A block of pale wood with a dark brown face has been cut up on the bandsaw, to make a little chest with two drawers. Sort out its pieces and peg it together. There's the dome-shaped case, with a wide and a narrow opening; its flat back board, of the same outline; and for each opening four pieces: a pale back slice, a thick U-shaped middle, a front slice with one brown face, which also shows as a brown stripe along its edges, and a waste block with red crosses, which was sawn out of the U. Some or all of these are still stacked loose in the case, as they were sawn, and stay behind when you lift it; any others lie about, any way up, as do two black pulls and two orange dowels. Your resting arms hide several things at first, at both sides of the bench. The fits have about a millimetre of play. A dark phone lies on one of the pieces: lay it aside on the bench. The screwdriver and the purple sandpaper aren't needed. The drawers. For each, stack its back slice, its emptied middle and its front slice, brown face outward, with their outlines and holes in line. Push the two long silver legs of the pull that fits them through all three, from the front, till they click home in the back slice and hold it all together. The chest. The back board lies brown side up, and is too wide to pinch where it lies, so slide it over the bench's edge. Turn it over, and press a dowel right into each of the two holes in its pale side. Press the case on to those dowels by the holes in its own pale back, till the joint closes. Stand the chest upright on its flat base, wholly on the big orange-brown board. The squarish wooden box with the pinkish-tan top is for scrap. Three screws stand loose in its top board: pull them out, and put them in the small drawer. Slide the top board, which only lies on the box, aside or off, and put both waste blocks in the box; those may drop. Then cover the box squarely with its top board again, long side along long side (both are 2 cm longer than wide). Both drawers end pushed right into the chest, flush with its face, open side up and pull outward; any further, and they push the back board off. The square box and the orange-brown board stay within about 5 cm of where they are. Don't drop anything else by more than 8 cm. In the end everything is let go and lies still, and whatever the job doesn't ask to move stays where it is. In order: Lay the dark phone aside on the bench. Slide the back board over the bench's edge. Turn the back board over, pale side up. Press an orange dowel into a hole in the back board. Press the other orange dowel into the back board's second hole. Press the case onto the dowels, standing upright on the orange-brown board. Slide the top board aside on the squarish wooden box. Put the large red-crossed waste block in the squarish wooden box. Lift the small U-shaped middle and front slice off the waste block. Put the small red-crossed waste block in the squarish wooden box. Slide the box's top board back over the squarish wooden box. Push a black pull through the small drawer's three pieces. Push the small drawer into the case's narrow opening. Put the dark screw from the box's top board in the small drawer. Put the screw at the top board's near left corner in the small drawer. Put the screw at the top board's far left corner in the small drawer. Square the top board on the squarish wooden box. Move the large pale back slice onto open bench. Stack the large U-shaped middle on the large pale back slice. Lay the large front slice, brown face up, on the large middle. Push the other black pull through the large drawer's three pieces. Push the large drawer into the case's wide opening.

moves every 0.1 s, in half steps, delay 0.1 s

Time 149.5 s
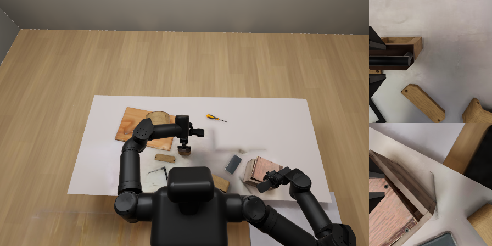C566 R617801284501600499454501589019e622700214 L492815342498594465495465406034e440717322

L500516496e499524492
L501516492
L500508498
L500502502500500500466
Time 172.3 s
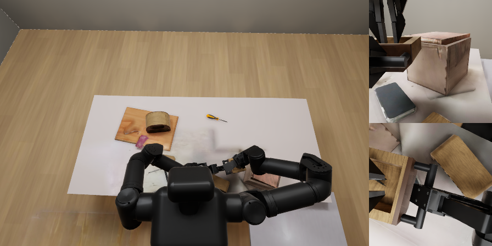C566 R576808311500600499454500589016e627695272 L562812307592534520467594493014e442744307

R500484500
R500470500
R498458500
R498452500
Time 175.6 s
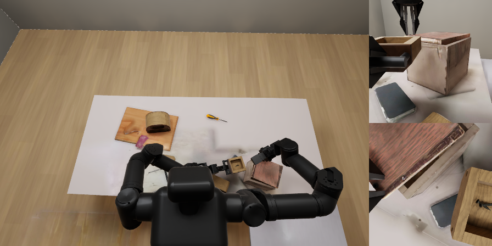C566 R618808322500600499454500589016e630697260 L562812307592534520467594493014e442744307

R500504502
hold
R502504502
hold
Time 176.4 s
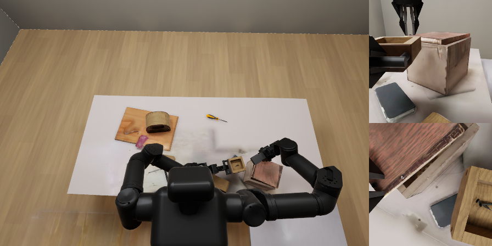C566 R617809322500600499454500589017e630697260 L562812307592534520467594493014e442744307

hold
hold
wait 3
R498502504
R498506504
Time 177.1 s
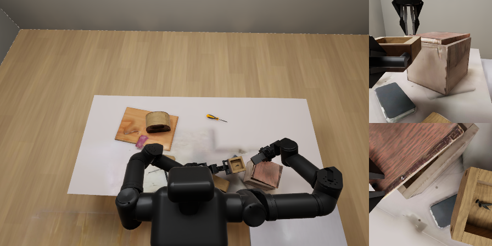C566 R617809322500600499454500589017e630697260 L562812307592534520467594493014e442744307

R500508500
R504512496498500500483
R504510496498500500483
R500508494500500500491
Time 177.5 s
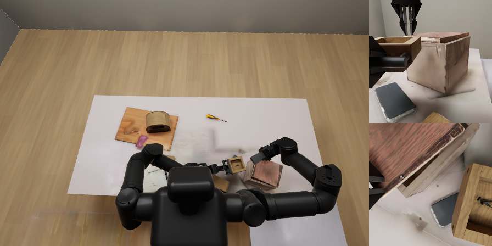C566 R617809323500600500453500588005e629696262 L562812307592534520467594493014e442744307

R499504492
R499504492
R501504492
R501504492
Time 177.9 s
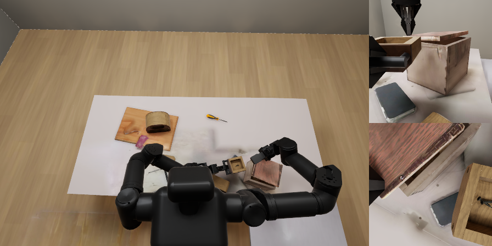C566 R617809323500600500453500588000e630697261 L562812307592534520467594493014e442744307

R501504492
R501502492
R500502494
R500500500
hold
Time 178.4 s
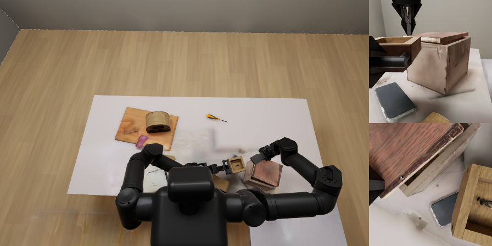C566 R617809323500600500453500588000e630697261 L562812307592534520467594493014e442744307

hold
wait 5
R500502496
R498500494
R493500490
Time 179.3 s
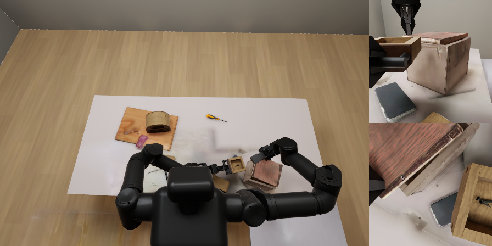C566 R617809323500600500453500588000e630697261 L562812307592534520467594493014e442744307

R491500489
R489500487
R489498487
R489498489
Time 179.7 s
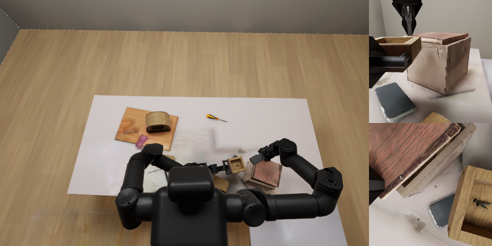C566 R616809322500600500453500589000e630697259 L562812307592534520467594493014e442744307

R489498493
R494498496
R496498498
R498500500
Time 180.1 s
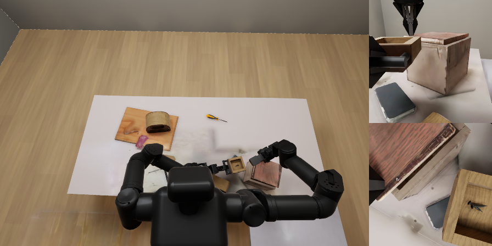C566 R615809320500600499454501589000e630698257 L562812307592534520467594493014e442744307

hold
R500500500
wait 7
R500496500
R500492500500502500500
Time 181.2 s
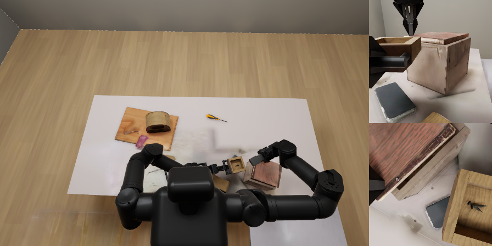C566 R615809320500600499453500588000e630698257 L562812307592534520467594493014e442744307

R500492502502502500515
R498494506502500500515
R498496504502500500512
R498496504
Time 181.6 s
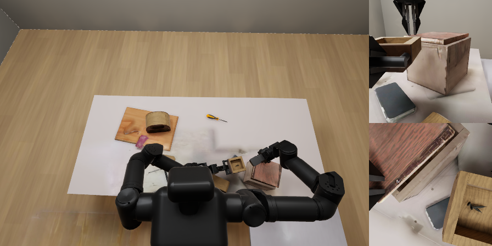C566 R615808320500600499454500589013e630699256 L562812307592534520467594493014e442744307

R498496504
R498496506
R498496506
R498498504
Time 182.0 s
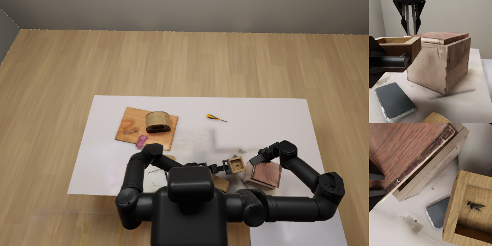C566 R615808320500600500454500589015e630699256 L562812307592534520467594493014e442744307

R498498504
R498498504
R498498504
R498498502
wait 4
R500498502500488500500
R500498502498476500500
R504500504498464500500
R506502502500456500500
R508502497498454500500
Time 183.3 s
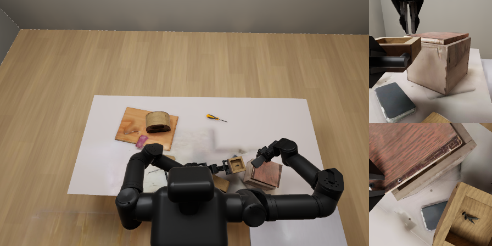C566 R615807321499600500440500580015e630697258 L562812307592534520467594493014e442744307

R506502498498454500500
R506502500498456498500
R506502498496458498500
R504502498498466500500
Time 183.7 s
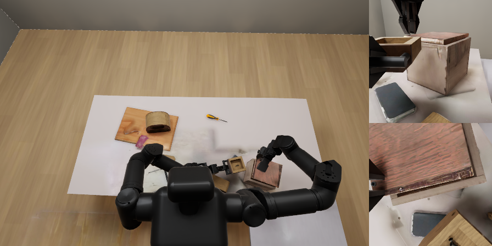C566 R615807321499600499414500552015e629694266 L562812307592534520467594493014e442744307

R504502498498476500500
R504502496498488500500
R504502498
R502502496
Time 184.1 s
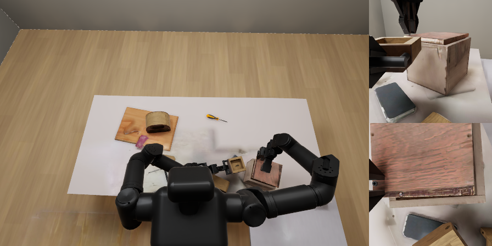C566 R615807321499600499408500538015e628692270 L562812307592534520467594493014e442744307

R502502496
R502502496
R502502496
R502502496
R502502496
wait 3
R500504498
R502506498
R502506498
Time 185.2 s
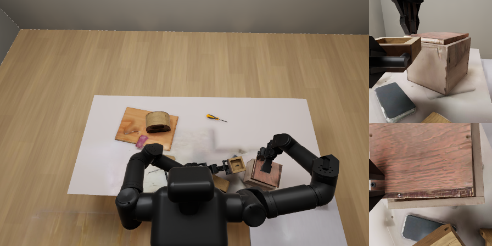C566 R616808321499600498408500538015e628692270 L562812307592534520467594493014e442744307

R500504502
R500504502
hold
R500502500
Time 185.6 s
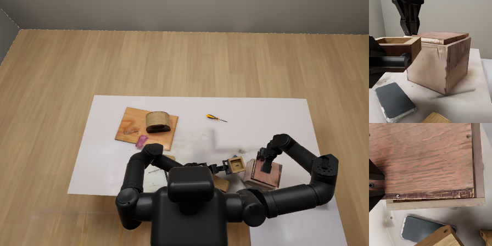C566 R616809321499600498408500538015e627692270 L562812307592534520467594493014e442744307

R498504502
R498504502
R500500500
hold
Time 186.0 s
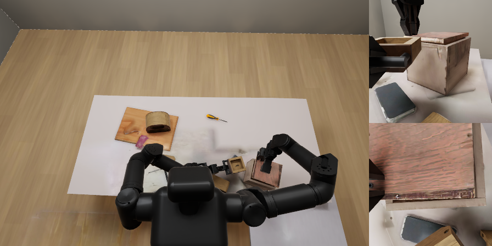C566 R616809321499600498408500538015e627692271 L562812307592534520467594493014e442744307

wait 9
R500500500
R500498500500500500485
R500498500500500500485
R498498500500500500493
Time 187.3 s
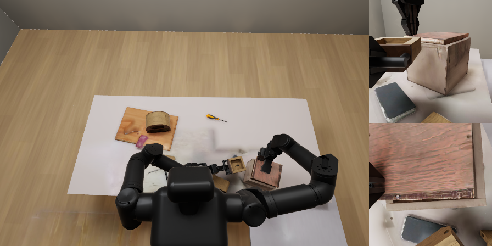C566 R616809321499600498408500538007e627692271 L562812307592534520467594493014e442744307

R498498502500500500494
R498498502500500500494
R498500502500500500494
hold
R498502502
hold
R498500500
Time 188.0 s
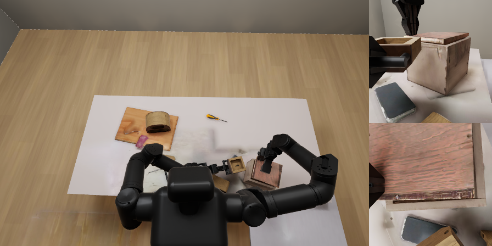C566 R616809321499600498408500538006e627692270 L562812307592534520467594493014e442744307

R500500500
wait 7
R500496500
R500492500
R500488500
R498484502
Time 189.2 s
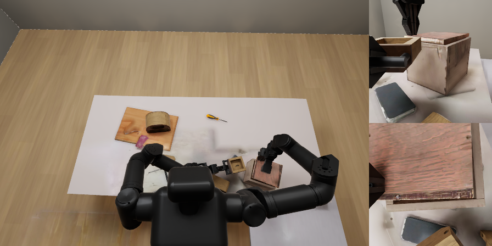C566 R616808320499600498408500539006e628693270 L562812307592534520467594493014e442744307

R498480502
R496478504
R496478506
R496476506
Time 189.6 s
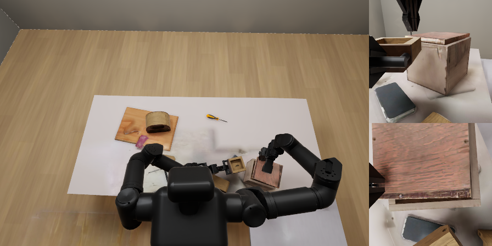C566 R617805320500600498408501538006e628693267 L562812307592534520467594493014e442744307

R496482506
R495490508
R496496506
R496496504
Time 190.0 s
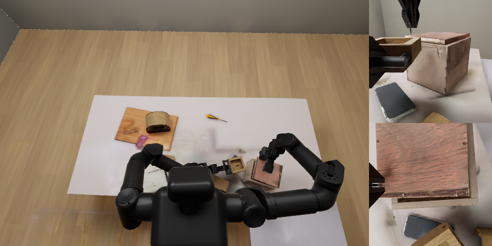C566 R616803320499600498408500539006e629693265 L562812307592534520467594493014e442744307

R496496504
R498496504
R498496506
R498496506
R498496506
R498496506
R498496506
R498498504
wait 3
R500484500
R500470500
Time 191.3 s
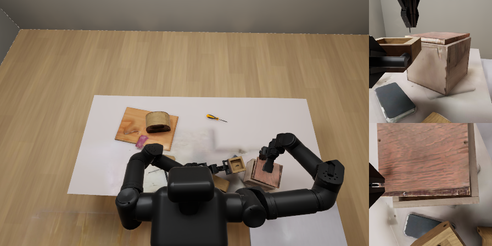C566 R616802320500600498408500538006e629693264 L562812307592534520467594493014e442744307

R474454500502504500494
R451444493502508500494
R419466485504510504494
R401492483504510504494
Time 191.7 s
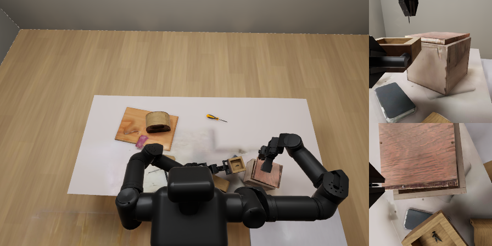C566 R610793319501600498409502542006e630697257 L562812307592534520467594493014e442744307

R390504473502510502494
R392510469500510500494
R393516465498510502494
R399518465498508500494
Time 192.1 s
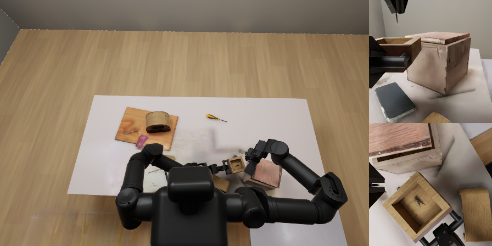C566 R589794315500600501414500551006e630699255 L562812307592534520467594493014e442744307

R432540470
R462562476496500500494
R489564483
R501558486
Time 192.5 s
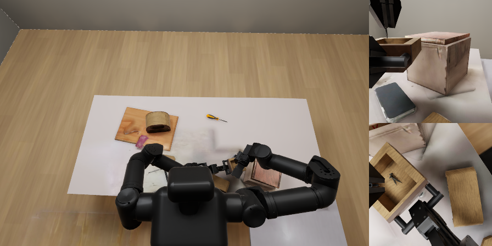C566 R577802312500600501416499554006e628692268 L562812307592534520467594493014e442744307

R503532492
R504510494
hold
hold
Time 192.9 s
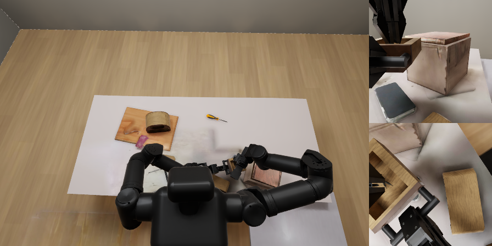C566 R577808311500600499416501554006e626692275 L562812307592534520467594493014e442744307

hold
R500502500500500500514
R500502500500500500511
R500500500500500500508
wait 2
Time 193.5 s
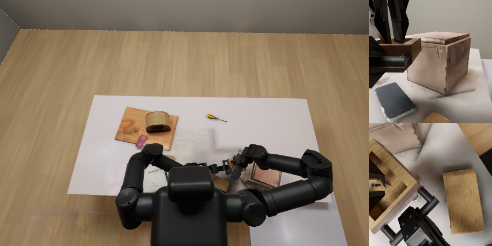C566 R577808311500600499416501554016e626692274 L562812307592534520467594493014e442744307

hold
R500484502
R500468500
R498458500
R498454502
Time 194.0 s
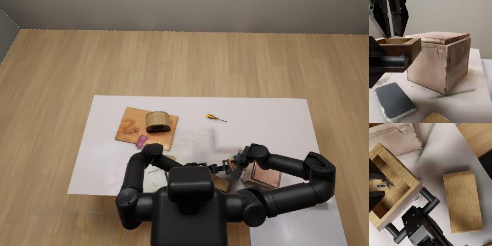C566 R578804311501600499416501554016e627693270 L562812307592534520467594493014e442744307

R534476502502508502500
R570498501502516502500
R598512499502524502500
R606512503502524502500
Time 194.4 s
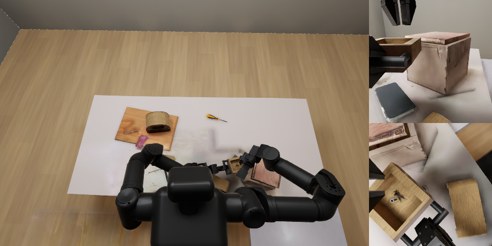C566 R585800310501600499418501558016e630699255 L562812307592534520467594493014e442744307

R611512505502526500521
R614510502502526498521
R614512496500526500539
R614512496500526500528
